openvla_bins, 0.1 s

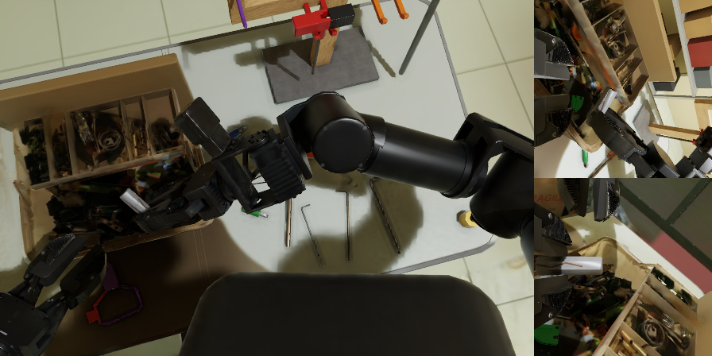R -196 55 661, -84 28 45, 23 -57 79, 21. L -276 109 616, 36 -63 69, 91 41 -10, 18. Camera 780, 0 -23 -97

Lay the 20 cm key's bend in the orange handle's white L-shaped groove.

125 127 129 131 130 125 0 126 131 128 130 128 130 56
